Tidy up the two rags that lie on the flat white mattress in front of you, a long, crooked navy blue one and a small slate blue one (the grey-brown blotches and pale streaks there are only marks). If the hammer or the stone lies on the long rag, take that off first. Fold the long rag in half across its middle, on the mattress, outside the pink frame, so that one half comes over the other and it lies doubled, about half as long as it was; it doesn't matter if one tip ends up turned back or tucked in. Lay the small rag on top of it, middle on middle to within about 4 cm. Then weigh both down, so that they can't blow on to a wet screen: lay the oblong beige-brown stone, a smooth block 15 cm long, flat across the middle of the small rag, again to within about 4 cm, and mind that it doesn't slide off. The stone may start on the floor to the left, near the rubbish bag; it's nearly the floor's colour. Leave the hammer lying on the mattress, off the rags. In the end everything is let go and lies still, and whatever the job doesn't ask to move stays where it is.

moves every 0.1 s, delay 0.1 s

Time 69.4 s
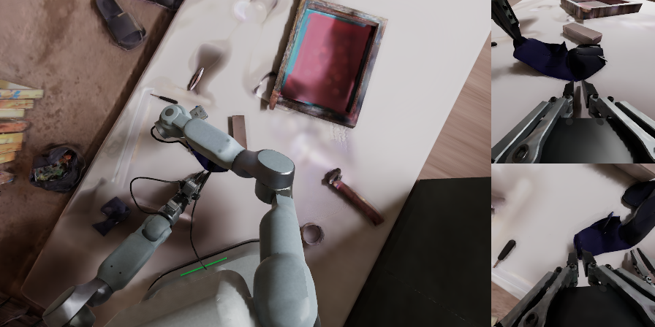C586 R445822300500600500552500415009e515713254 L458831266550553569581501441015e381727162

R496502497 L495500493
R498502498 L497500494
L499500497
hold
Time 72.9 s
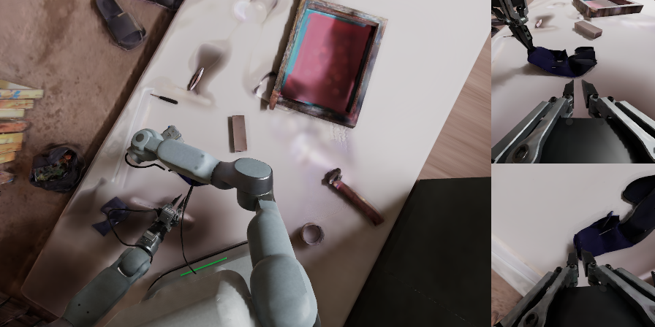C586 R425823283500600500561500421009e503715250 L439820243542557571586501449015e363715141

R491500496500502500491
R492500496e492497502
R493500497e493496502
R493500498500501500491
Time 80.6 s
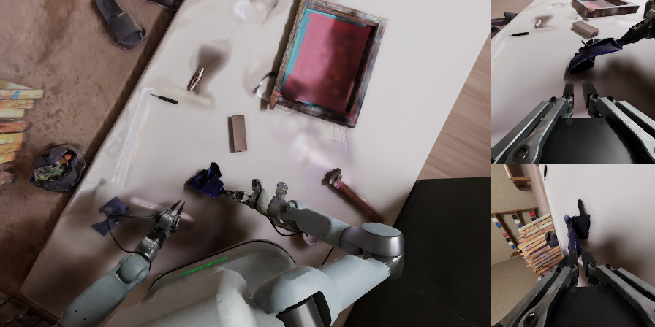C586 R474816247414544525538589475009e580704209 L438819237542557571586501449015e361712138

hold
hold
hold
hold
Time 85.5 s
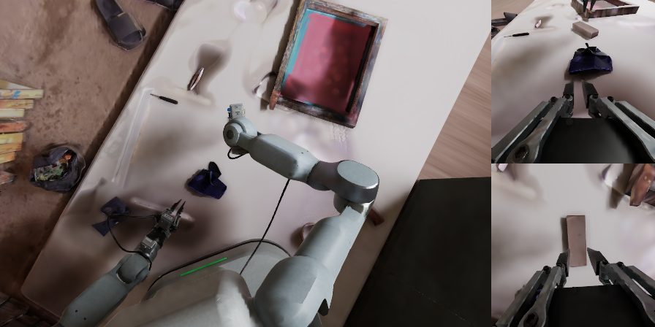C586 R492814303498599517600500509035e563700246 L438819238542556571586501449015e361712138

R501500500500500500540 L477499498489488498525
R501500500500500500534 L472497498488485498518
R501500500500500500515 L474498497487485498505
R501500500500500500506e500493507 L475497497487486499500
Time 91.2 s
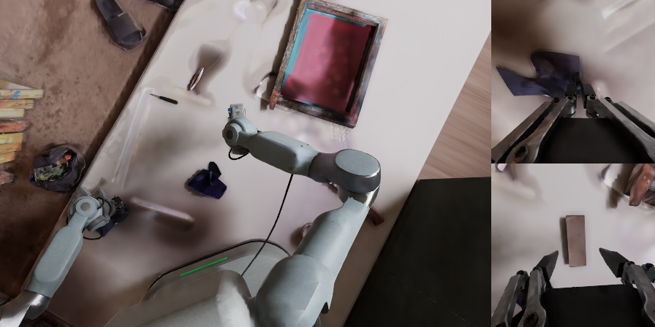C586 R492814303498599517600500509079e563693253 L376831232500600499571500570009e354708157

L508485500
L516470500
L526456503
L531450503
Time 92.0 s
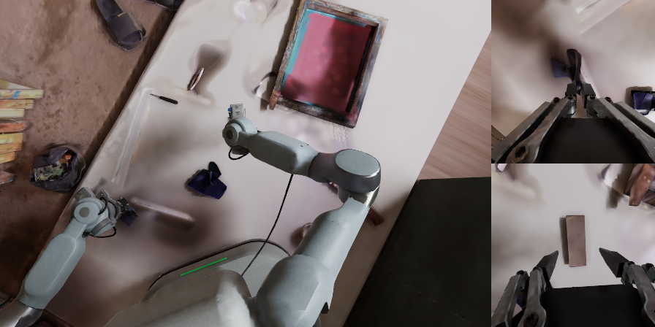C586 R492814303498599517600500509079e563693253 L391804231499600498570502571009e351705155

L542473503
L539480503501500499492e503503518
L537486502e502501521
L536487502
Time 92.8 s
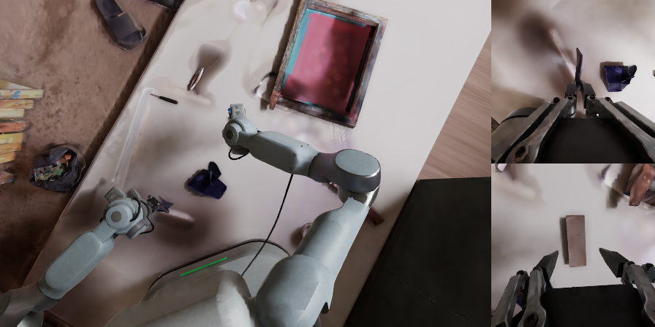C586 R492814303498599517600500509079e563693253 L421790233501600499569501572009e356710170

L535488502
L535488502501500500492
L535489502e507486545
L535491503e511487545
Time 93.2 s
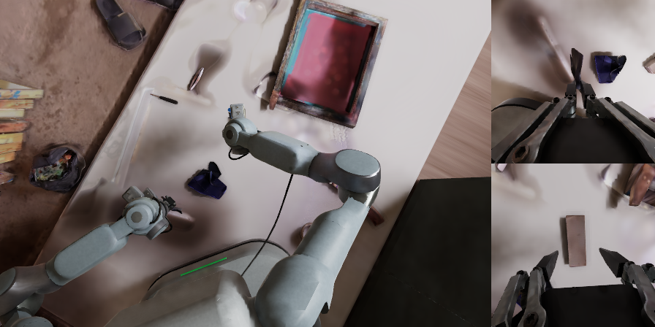C586 R492814303498599517600500509079e563693253 L435786233501600499568500573009e359707185

L532499511
L529508515
L524516518
L521520520e521496528
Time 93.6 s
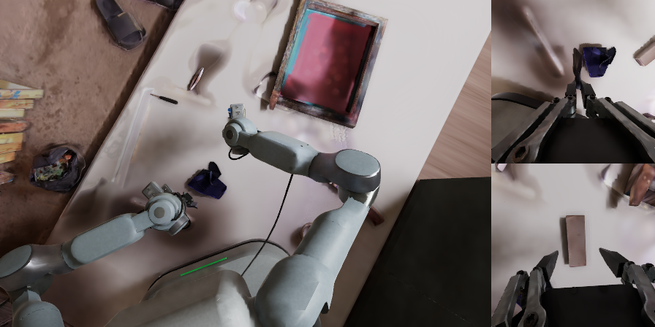C586 R492814303498599517600500509079e563693253 L448786237501600500569500572009e366705198

L520522521e519493529
L517520525502500500492
L518520524
L519521521501500499492e521500517
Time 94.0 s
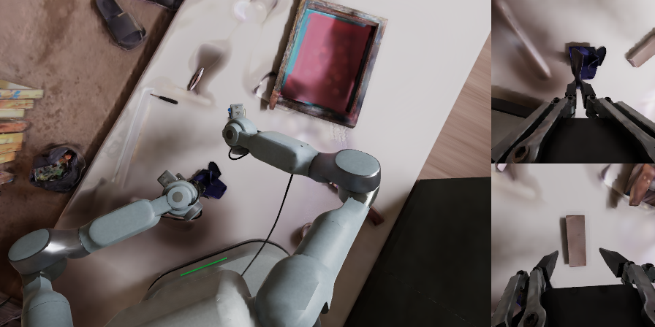C586 R492814303498599517600500509079e563693253 L457794246502600501569498572009e374705207

L521523520502500498492e520500516
L516524522503500499492
L516526519502500498492
L517527516502500498492
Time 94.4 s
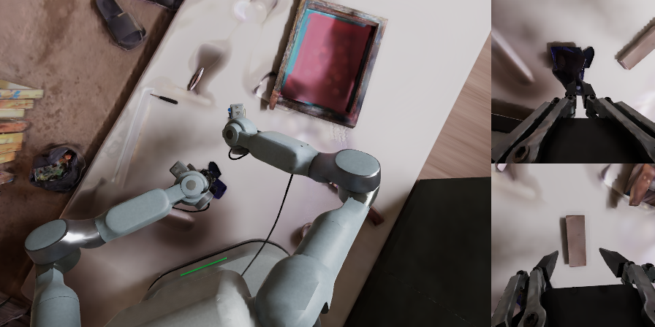C586 R492814303498599517600500509079e563693253 L465802255505600504569494572009e382706212

L509518508
L508516506501500499492
L510518509
L511519507501500499492
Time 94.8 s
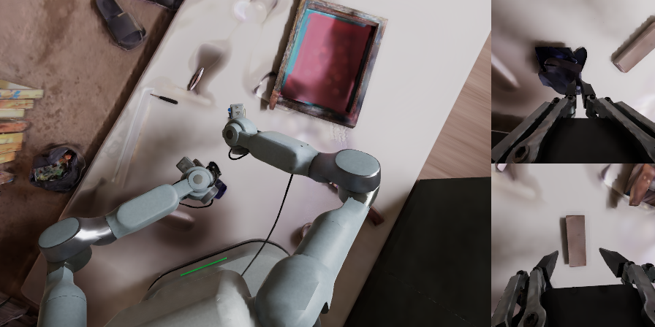C586 R492814303498599517600500509079e563693253 L469810260507600507569490572009e387709212

L506512504
L504510501
L506510503
L506511502
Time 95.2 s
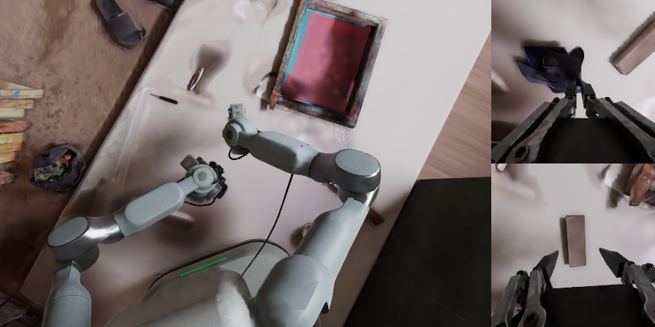C586 R492814303498599517600500509079e563693253 L471815262507599508569489572009e391711212

L504509501500500499492e507508493
L504508501e506509492
L505507500
L505507501
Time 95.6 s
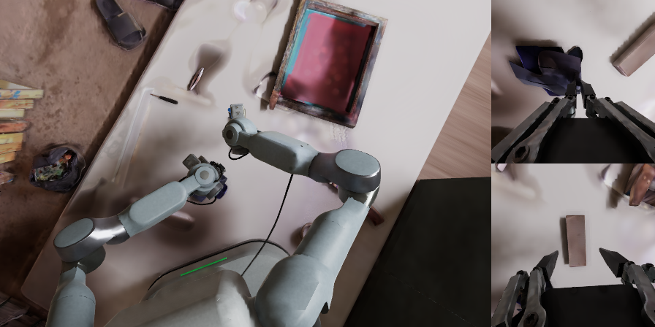C586 R492814303498599517600500509079e563693253 L472818263508599508569489572009e394713211

L505507502
L504504501
L503502499
L503500499
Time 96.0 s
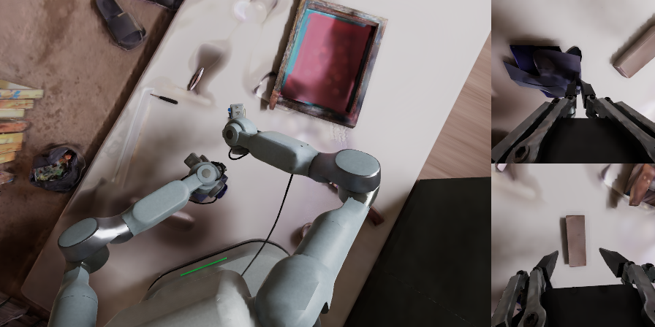C586 R492814303498599517600500509079e563693253 L473820264508599508568489572009e396714211

L503500499
L503500499
L503500499
L502500499
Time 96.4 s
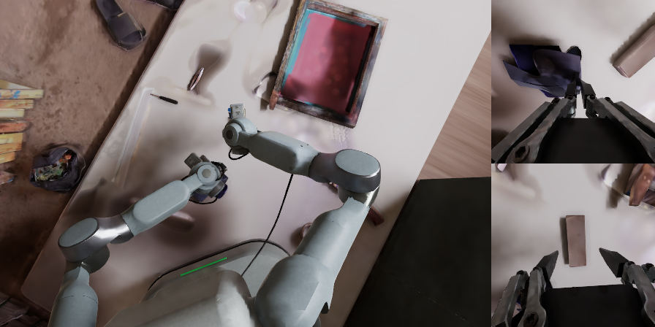C586 R492814303498599517600500509079e563693253 L473820264508599508569489572009e396714211

hold
hold
hold
hold
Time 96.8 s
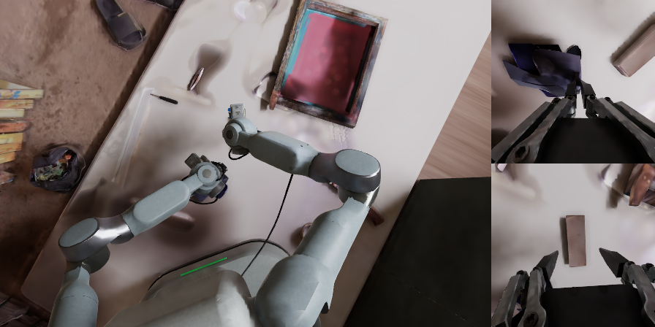C586 R492814303498599517600500509079e563693253 L474820264508599508569489572009e396714211

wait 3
L500500500501500500528
L500500500501500500528
L499501499500500500523
L498501499500500500506
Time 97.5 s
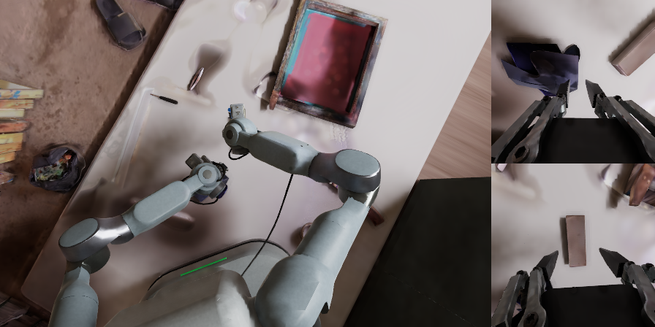C586 R492814303498599517600500509079e563693253 L474820264509599508569488572032e396714211

L498501500
hold
hold
L500485499
L499470499
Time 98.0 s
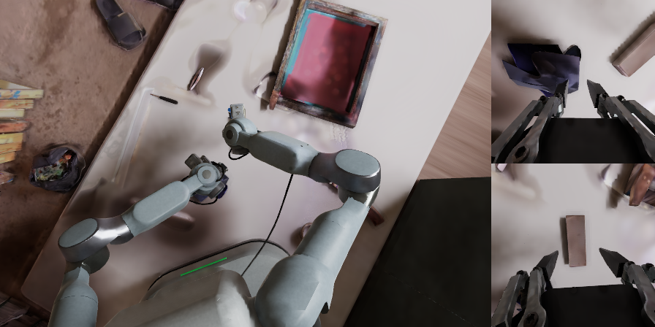C586 R492814303498599517600500509079e563693253 L474820264509599508569488572035e396714210

L493464498
L486467493502501498500
L486477491e474496490
L484484489502502498500e475498486
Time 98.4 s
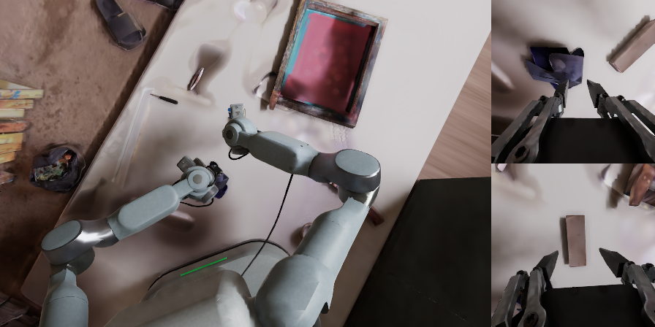C586 R492814303498599517600500509079e563693253 L469808261509599509569488571035e386711209

L481488485502502498500
L474492481502501498500
L477490481502502498500
L476491480502502498500
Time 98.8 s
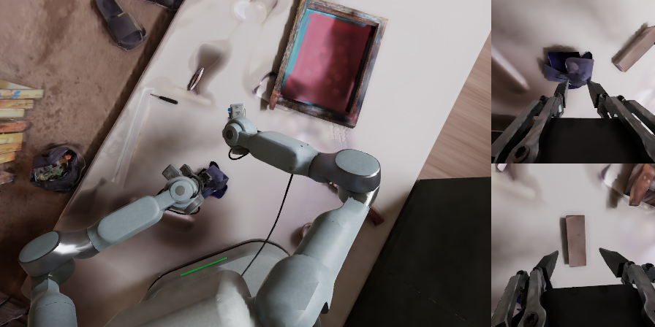C586 R492814303498599517600500509079e563693253 L461804256511599511570484570035e376709204

Re498496505 L477490481502502498500
Re498495505 L476490480502502498500
L477490480502502498500
R499511501 L476491480502502498500e474493469
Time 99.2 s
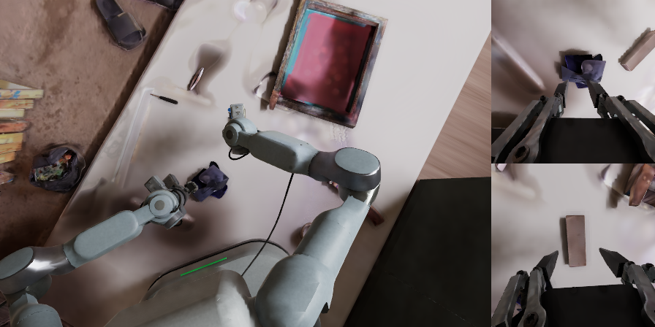C586 R492814303498599517600500509079e562693254 L449801247514598514571481568035e362705193

R499523502 L476491481502502498500e476492467
R500528501 L478491482502501498500
R503525501 L482492486
R502520502 L486493488501501499500
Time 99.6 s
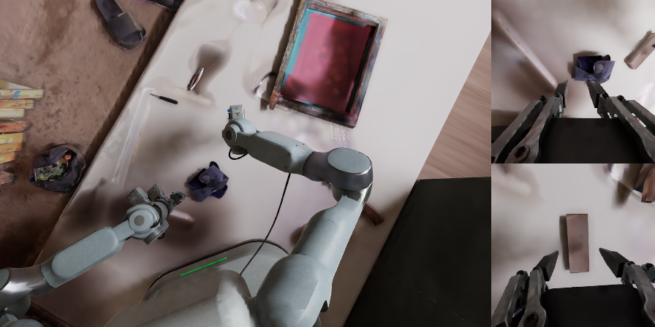C586 R491821304498599517600501509079e559696254 L439798240516597516572477566035e352701182

R502511501 L493496494
R501509501 L494497495
R500510502 L494497494501501499500
R500510500 L492497494
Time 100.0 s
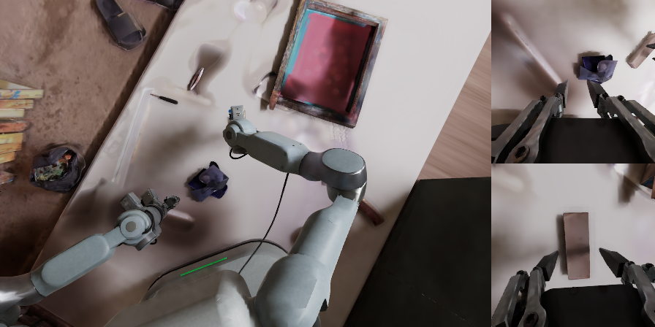C586 R492826305498599517600500509079e557698254 L435796237517597517572476565035e349698178

R500509500 L493498494
R501508501 L495498496
R500507501 L495498496501501499500e496498489
R500507501 L495498495e496498488
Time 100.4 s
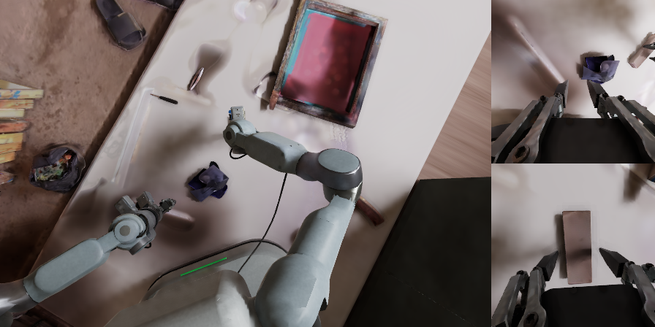C586 R492829305498599517600500509079e555699254 L432795235518597517573475564035e346696174

R500507500 L495498496
R500504500 L498498499
hold
hold
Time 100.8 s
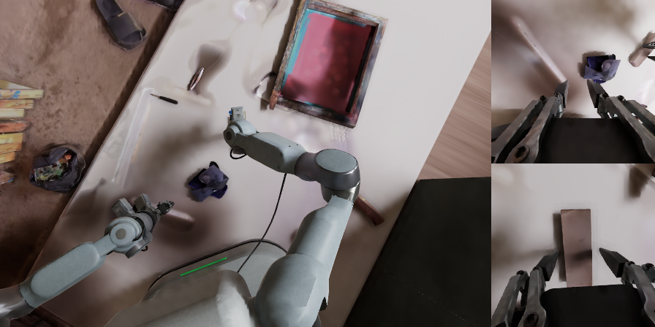C586 R492831305498599517600500509079e554700254 L431795234518597518573475564035e345696171

hold
R499500500500500500460
R499500501500500500460
R499500501500500500460
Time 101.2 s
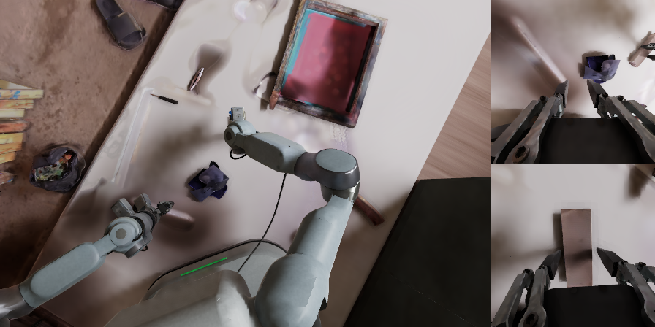C586 R492831305498599517600500509060e554700254 L431795234518597518573474564035e345695171

R500500500500500500460
R500500500500500500460
R500500500500500500460
R500500500500500500460
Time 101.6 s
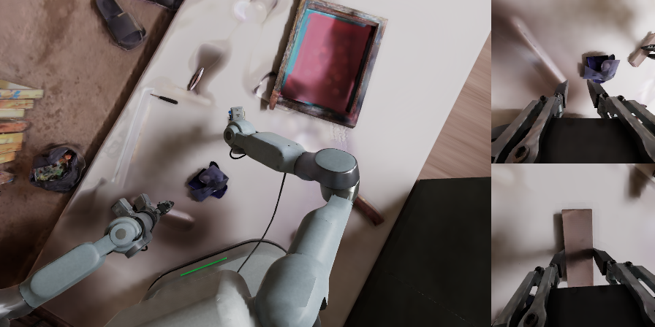C586 R492831305498599517600500509050e554700254 L431795234518597518573474564035e345695171

R497485495500495500490
R495469491500491499490
R487457485499486500490
R478454478499483500490
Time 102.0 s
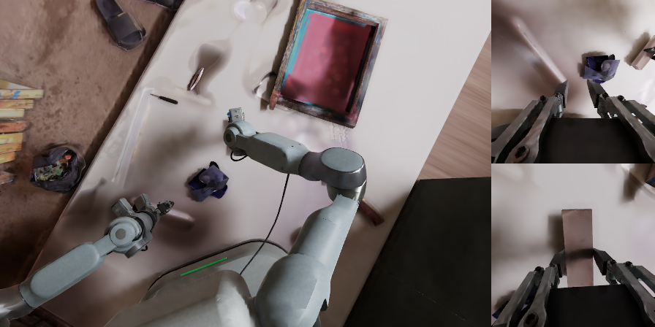C586 R492824302499599516598499517050e557697255 L431795234518597518573474564035e345695171

R476467473499484500490
R476480472499487501490
R479491470499489500490
R480495471500489500490
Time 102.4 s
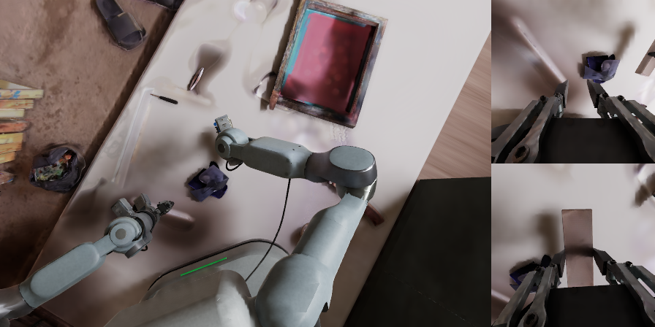C586 R484813291496599513593499536050e561692256 L431795234518597518573474564035e345695171

R478497469499489500490e492499507
R478498468499490500490e490499508
R479498471500490500490
R479498471499490500490
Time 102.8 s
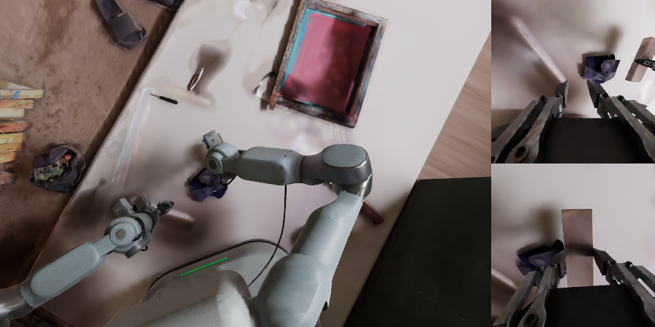C586 R476813279495599512587499549050e558692257 L431795234518597518573474564035e345695171

R479498469499490500490
R478498469499490500490
R478499468499489500490e483501509
R479499469499489500490e481500511
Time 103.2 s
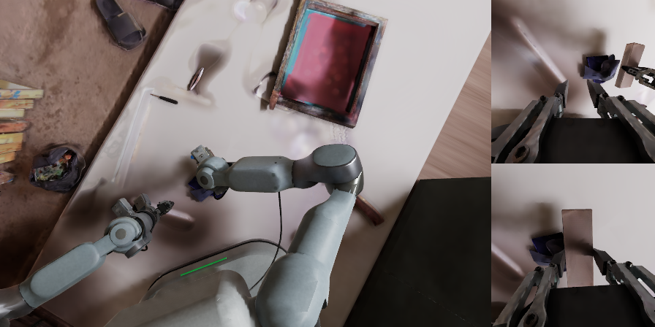C586 R469813268494599510581499559050e554695258 L431795234518597518573474564035e345695171

R487498483500494500490
R489503487500495500490
R490508487500494500490
R489510483499494500490e482500508
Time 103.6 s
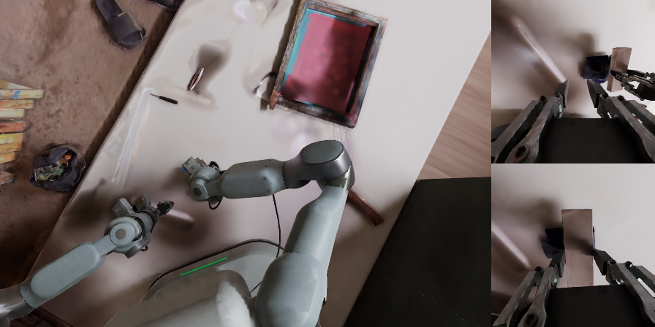C586 R463814259493599508573499568050e548695261 L431795234518597518573474564035e345695171

R495506490499497500490e486495510
R498506500
R499509503
R498510500
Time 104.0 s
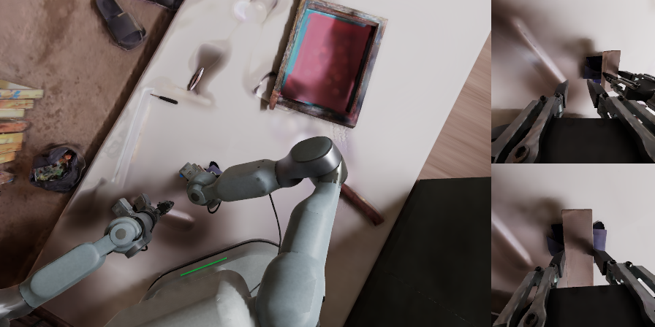C586 R461817255493600507570500571050e543695263 L431795234518597518573474564035e345695171

R498509499e491499504
R498507500e491497506
R499506501
R499506501
